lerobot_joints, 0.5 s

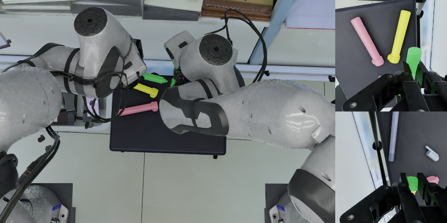R joints 57 5 -10 -150 29 164 -61, 334 -24 -185, 4 22 -97, -98 19 0, 21. L joints -44 -1 7 -150 -25 152 86, 354 75 -158, -4 -22 -97, 98 -19 0, 17. Camera -3 -18 1145, 19 1 -98, 0 -100 -1
{"right_j1.pos": 56.6, "right_j2.pos": 4.6, "right_j3.pos": -10.2, "right_j4.pos": -150.2, "right_j5.pos": 29.2, "right_j6.pos": 164.0, "right_j7.pos": -61.3, "right_grip.pos": 24, "left_j1.pos": -43.5, "left_j2.pos": -0.9, "left_j3.pos": 7.2, "left_j4.pos": -149.5, "left_j5.pos": -25.1, "left_j6.pos": 151.8, "left_j7.pos": 85.6, "left_grip.pos": 19}

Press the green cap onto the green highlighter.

{"right_j1.pos": 56.9, "right_j2.pos": 4.7, "right_j3.pos": -10.2, "right_j4.pos": -149.7, "right_j5.pos": 28.7, "right_j6.pos": 163.7, "right_j7.pos": -60.5, "right_grip.pos": 0, "left_j1.pos": -43.6, "left_j2.pos": -1.0, "left_j3.pos": 6.8, "left_j4.pos": -149.5, "left_j5.pos": -25.1, "left_j6.pos": 151.9, "left_j7.pos": 85.2, "left_grip.pos": 0}
